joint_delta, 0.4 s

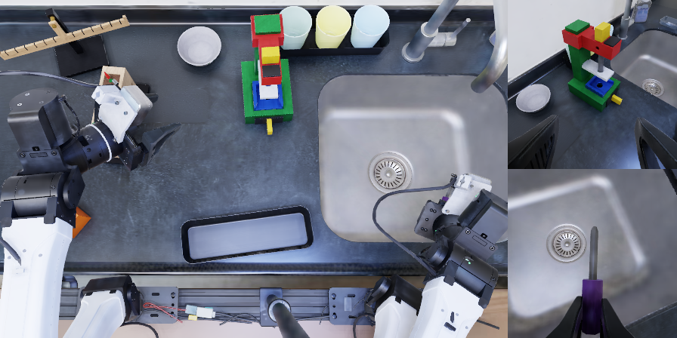R joints -35 41 27 -41 -3 -12, 183 -364 88, 48 -28 -83, -39 -92 9, 14. L joints 6 61 54 -30 50 33, 305 146 261, 57 -71 -41, -78 -63 0, 59. Camera 60 0 885, 24 0 -97, 1 -100 0

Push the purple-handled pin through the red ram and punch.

R552502509551433350486 L500500500500500500501
